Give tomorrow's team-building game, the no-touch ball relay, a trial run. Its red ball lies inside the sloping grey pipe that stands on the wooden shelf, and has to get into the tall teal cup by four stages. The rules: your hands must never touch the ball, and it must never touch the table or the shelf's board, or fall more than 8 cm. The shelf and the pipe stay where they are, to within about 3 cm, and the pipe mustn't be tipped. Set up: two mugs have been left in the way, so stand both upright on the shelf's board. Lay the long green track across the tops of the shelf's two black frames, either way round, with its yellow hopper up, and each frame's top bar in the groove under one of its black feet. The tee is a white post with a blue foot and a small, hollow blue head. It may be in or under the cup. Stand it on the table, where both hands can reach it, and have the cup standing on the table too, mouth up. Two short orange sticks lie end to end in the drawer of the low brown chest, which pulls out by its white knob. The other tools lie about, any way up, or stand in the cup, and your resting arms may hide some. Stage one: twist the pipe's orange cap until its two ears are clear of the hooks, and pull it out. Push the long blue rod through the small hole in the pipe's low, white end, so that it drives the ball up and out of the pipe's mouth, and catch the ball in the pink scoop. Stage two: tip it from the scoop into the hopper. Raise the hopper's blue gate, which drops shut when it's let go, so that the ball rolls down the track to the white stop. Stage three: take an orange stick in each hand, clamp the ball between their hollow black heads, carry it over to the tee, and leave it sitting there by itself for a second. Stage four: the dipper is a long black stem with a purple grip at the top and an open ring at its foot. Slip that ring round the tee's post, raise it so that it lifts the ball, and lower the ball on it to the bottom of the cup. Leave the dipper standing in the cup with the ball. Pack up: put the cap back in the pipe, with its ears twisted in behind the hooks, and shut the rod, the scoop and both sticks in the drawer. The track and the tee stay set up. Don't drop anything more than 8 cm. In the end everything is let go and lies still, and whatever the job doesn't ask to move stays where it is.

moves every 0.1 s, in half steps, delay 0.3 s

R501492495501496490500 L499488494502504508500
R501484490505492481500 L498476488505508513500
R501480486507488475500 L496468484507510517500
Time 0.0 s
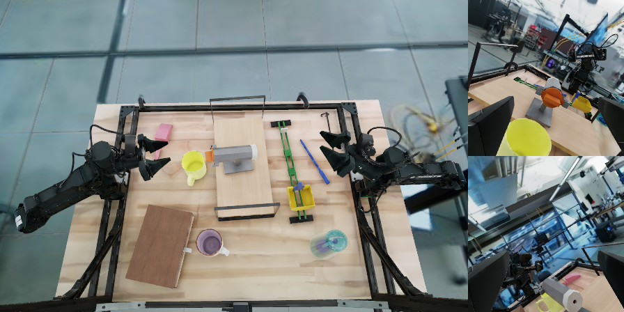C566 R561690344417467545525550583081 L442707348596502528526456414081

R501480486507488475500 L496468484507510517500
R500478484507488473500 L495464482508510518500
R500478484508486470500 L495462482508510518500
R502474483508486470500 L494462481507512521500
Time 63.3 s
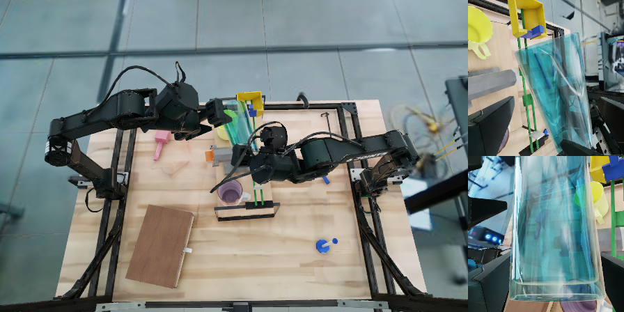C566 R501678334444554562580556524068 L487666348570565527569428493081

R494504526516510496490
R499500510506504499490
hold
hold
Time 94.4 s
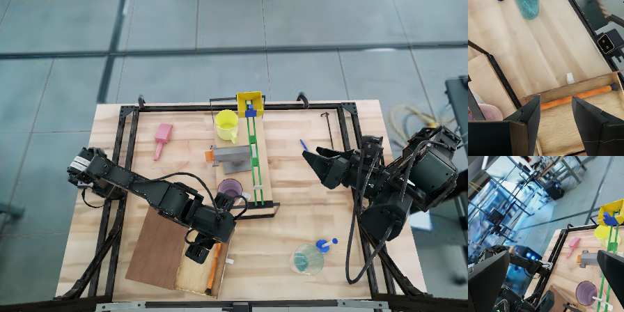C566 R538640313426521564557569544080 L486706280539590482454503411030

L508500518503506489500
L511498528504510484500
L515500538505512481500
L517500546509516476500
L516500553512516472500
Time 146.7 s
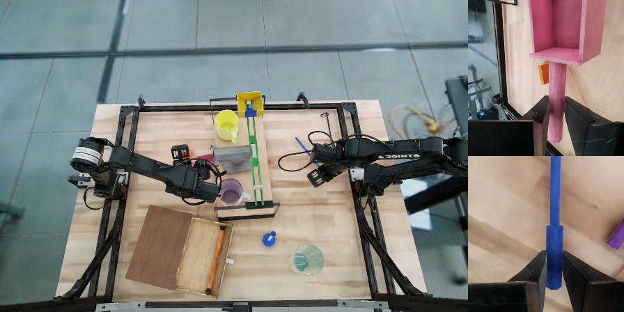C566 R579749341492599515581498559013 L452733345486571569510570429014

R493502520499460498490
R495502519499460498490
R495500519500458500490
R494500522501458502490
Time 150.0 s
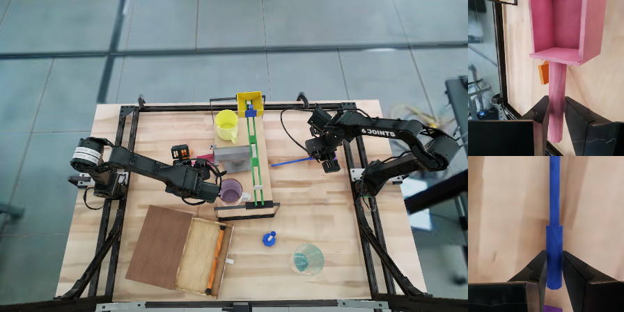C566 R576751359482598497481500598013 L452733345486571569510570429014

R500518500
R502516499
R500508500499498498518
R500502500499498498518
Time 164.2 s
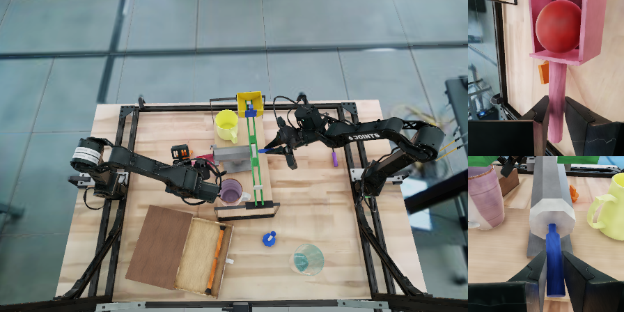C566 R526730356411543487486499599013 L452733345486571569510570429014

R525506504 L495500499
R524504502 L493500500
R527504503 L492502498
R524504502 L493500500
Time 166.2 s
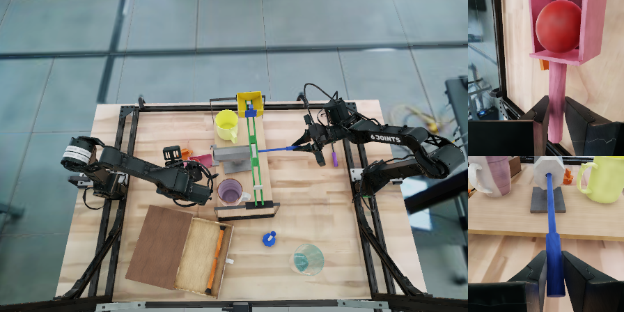C566 R551733360411543487486499599013 L445733344486571569510570429014

R515502503
R514502504
R513502502
R511500503
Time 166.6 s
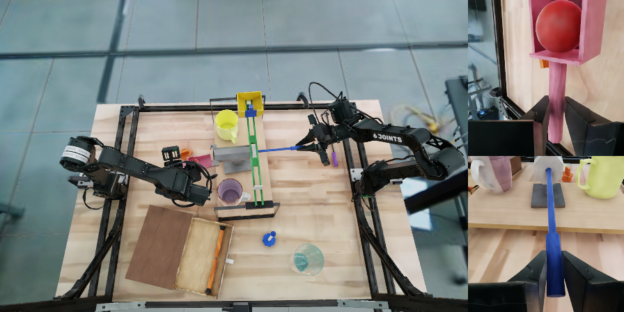C566 R555734360411543487486500599013 L444733344486571569510570429014

R510502501
R510502501
R509502500
R507502500
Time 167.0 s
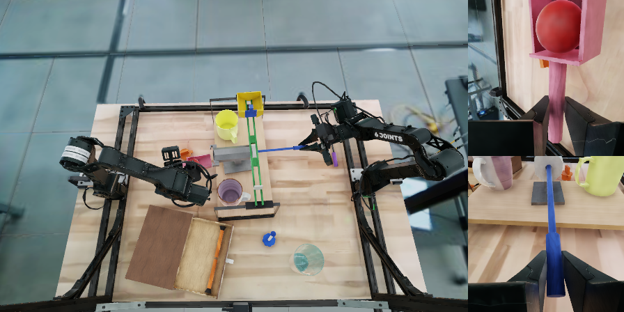C566 R558734361411543487486499599013 L444733344486571569510570429014

R507500500
R507500500
R508502502
R508500502
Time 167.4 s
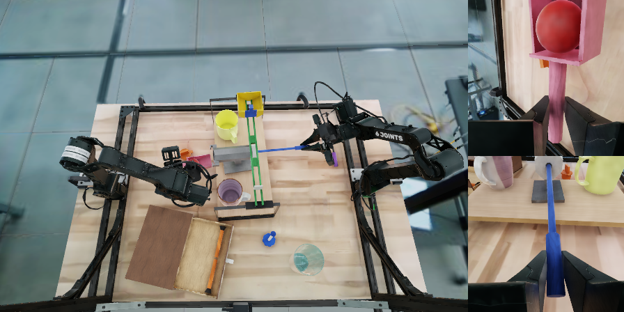C566 R559735361411543487486500599013 L444733344486571569510570429014

R509500500
R507500500
R508500502
R508500502
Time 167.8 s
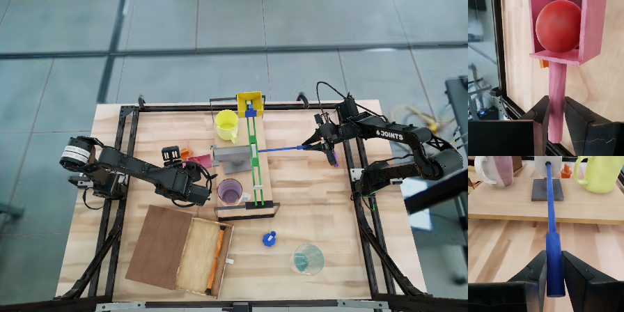C566 R561735361411543487486500599013 L444733344486571569510570429014

R504502500
hold
hold
hold
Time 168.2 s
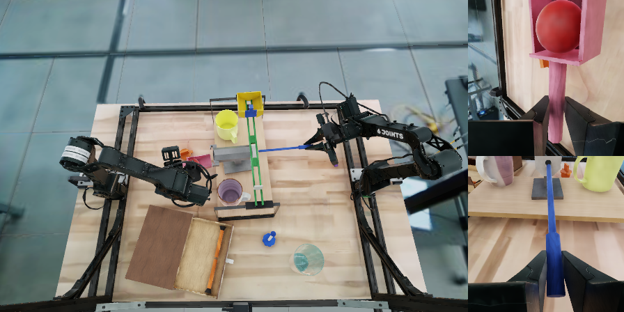C566 R562735362411543487486499599013 L444733344486571569510570429014

hold
L495500512
L492498523
L491498528502502499490
L492498526
L493498527
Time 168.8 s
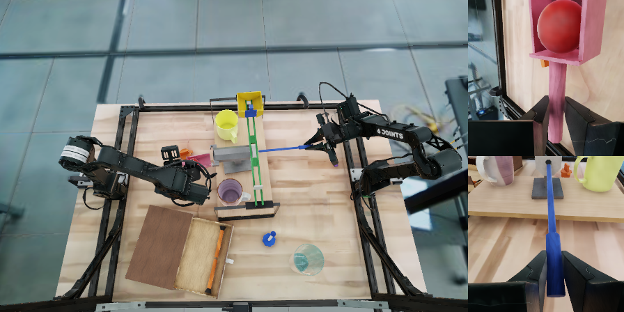C566 R562735362411543487485499599013 L444733346486571569511570429014

L496496530501502502490
L499494531
L498494529500504500490
L498494529
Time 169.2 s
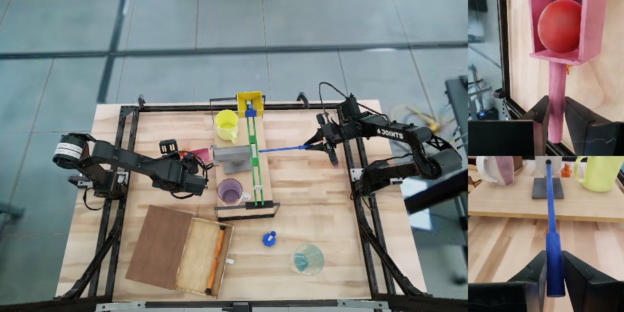C566 R562735361411543487485499599013 L442732352487571569510570430014

L498494529
L498494529503502501490
L509476552503508501490
L520456576502514499490
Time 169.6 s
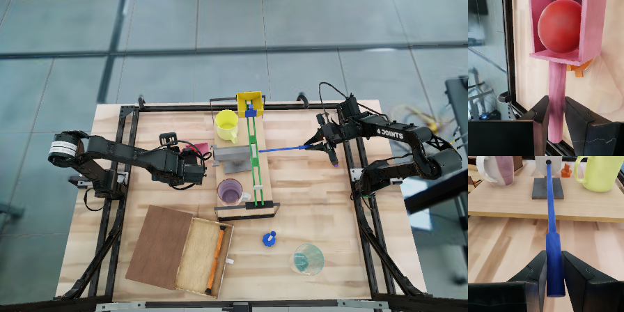C566 R562735361411543487485499599013 L442731357488571569508570429014

L533436582502520499490
L540426574503524501490
L548420567503526501490
L547420563503528501490
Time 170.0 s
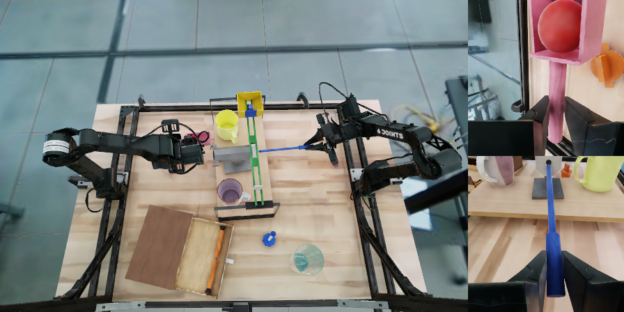C566 R562735361411543487485499599013 L444726368493571570503571429014

L547420563502530499490
L547422563503532501490
L548424565501536502490
L551426565501538502490
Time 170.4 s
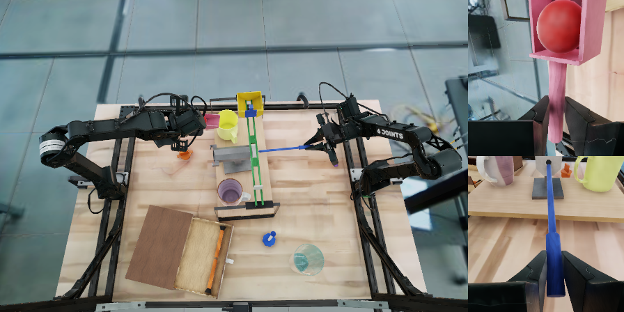C566 R562735361411543487485499599013 L454710382507570571490571431014

L538450547501528502490
L525474527502516499490
L518488520500510500490
L518486520500512500490
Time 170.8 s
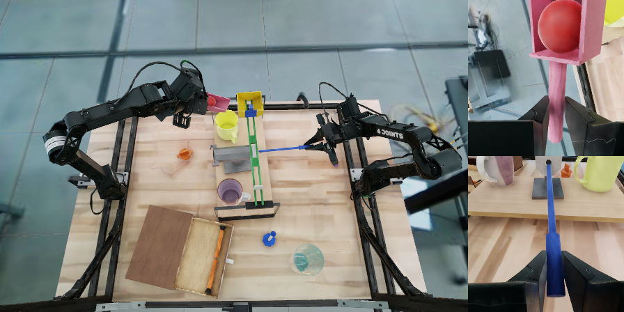C566 R562735361411543487485499599013 L463696394524570567474571435014

L518484520501512502490
L518484520501512502490
L517486518502510499490
L517490518502510499490
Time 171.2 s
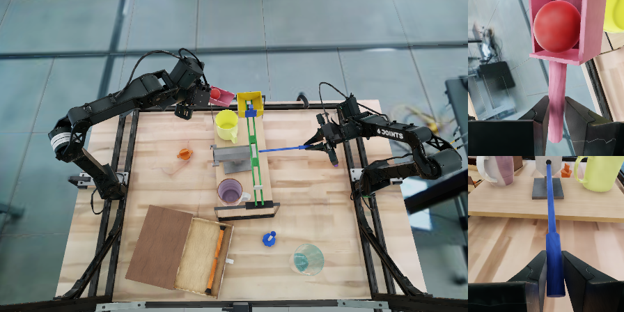C566 R562735361411543487485499599013 L467693399529570565469571437014

L520494519500512500490
L523492519500512500490
L523492519500512500490
L521492520500512500490
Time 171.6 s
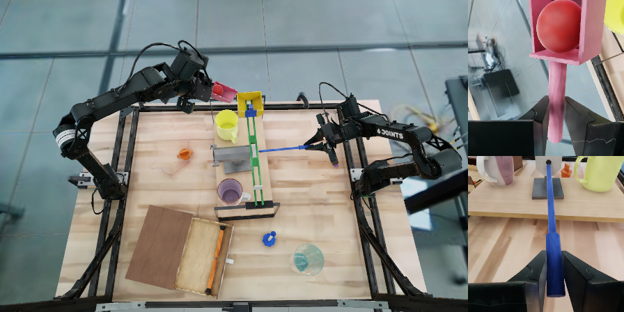C566 R562735361411543487485499599013 L470691403534570563464572440014

L520494519500512500490
L515496514500510500490
L513498511501508502490
L516498512500508500490
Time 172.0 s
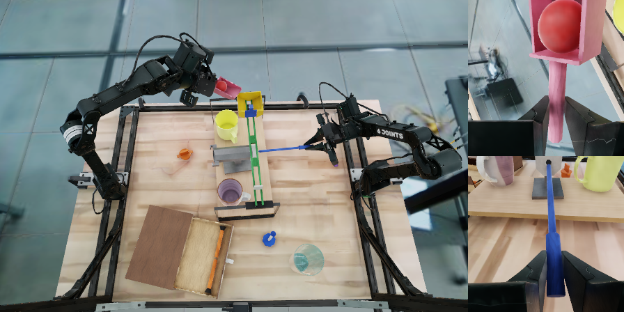C566 R562735361411543487485499599013 L474690407539570560460572443014

L515500510500508500490
L513498511500508500490
L512498509500506500490
L512498509502506499490
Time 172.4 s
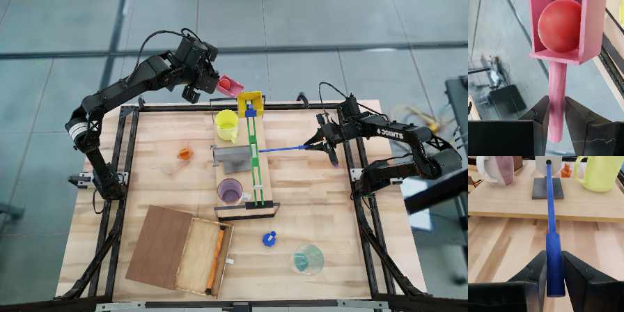C566 R562735361411543487485499599013 L477689409543570558456572446014

L511502507500506500490
L508500507
L508498507500504500490
L506500506
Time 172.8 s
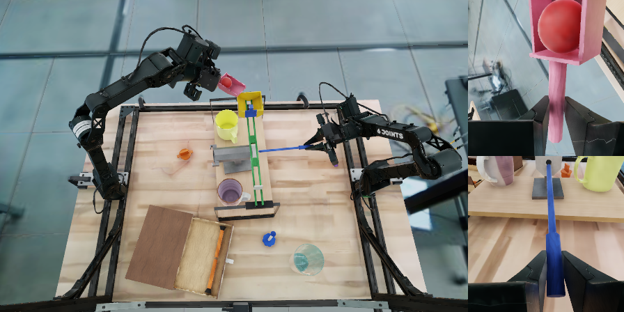C566 R562735361411543487485499599013 L479689411545570556454572448014

L507502505501506502490
L507500505
L508500507500504500490
L508500507500504500490
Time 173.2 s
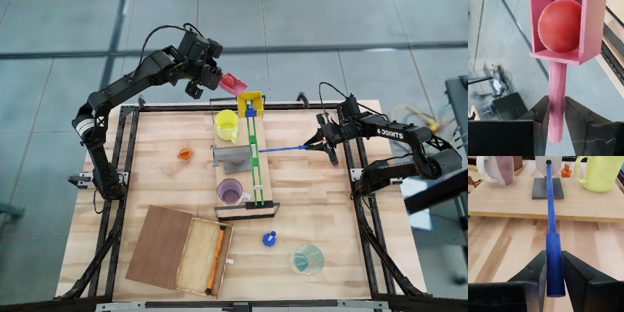C566 R562735361411543487485499599013 L481689412546570555452572449014

L508500507502506499490
L508500507
L508502507500504500490
L507502505
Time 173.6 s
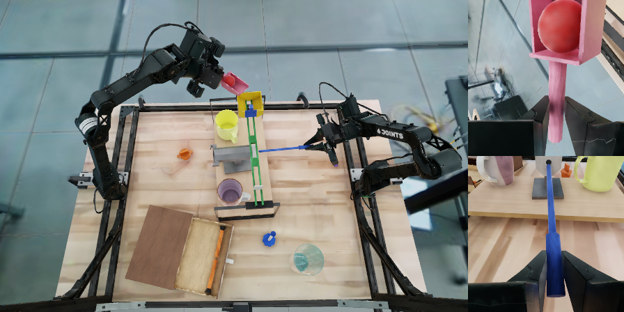C566 R562735361411543487485499599013 L482689413548570553451572451014

hold
hold
hold
hold
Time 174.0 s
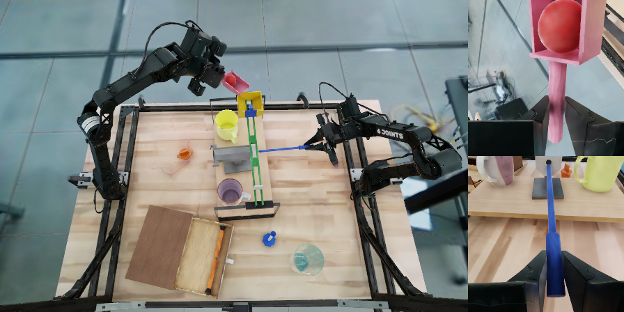C566 R562735361411543487485499599013 L483690414549569552450572452014

hold
L499496498503502505490
L499490498507502508490
L499486498513500511490
L500486500515498514490
L501480497520498519490
L502478496521500520490
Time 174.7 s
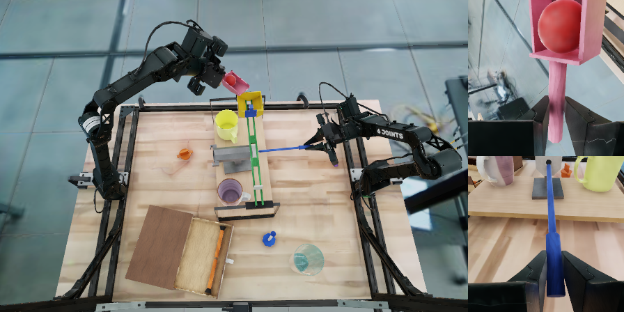C566 R562735361411543487485499599013 L484689414548570554447571455014

L505476493524500521490
L505476493525498523490
L505476493525498523490
L505480493522498522490
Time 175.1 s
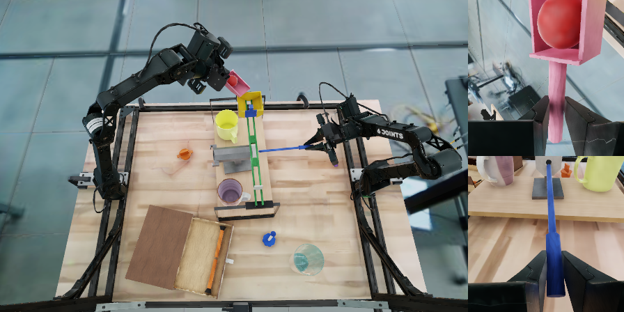C566 R562735361411543487485499599013 L485685413539567563438570465014

L505482493520498519490
L507484492518498515490
L507488492515498514490
L505488493514498513490
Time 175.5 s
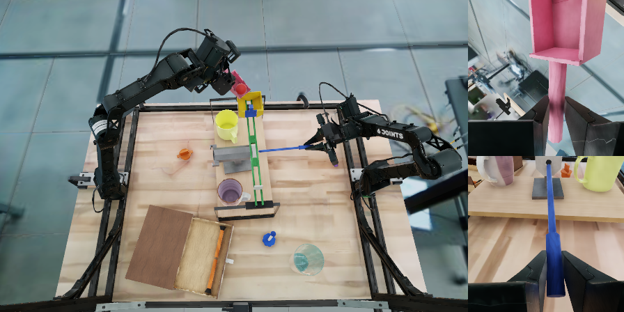C566 R562735361411543487485499599013 L486681412529561574427564476014

L503490494510500510490
L502492496509500508490
L503496498505500504490
hold
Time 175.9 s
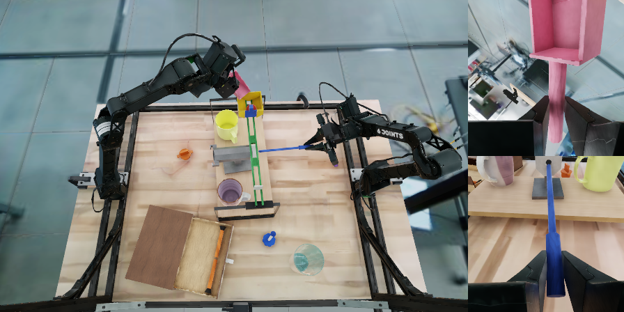C566 R562735361411543487485499599013 L488678410524555580422559482014

hold
hold
hold
L491490489
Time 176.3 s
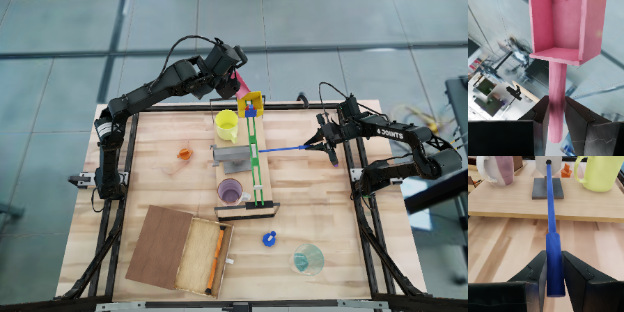C566 R562735361411543487485499599013 L488677410522553582420558484014

L486480476
L480472465
L476468463
L485480478
L494492494
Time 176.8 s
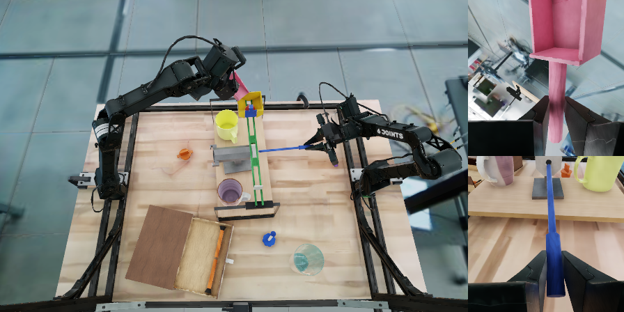C566 R562735361411543487485499599013 L486675406522554581420557484014

hold
hold
L499502494
L499504473497506502490
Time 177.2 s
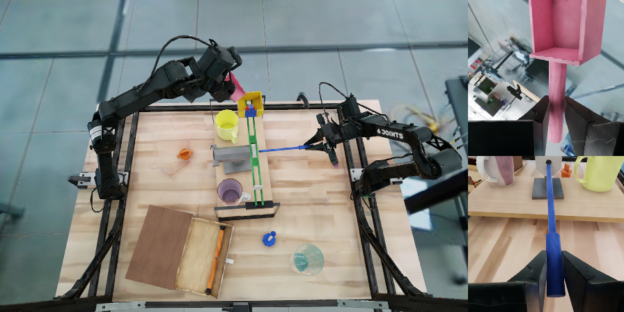C566 R562735361411543487485499599013 L484671403522553582420558484014

L497508446493512500490
L494510421490518499490
L486518402487522498490
L476526389486526499490
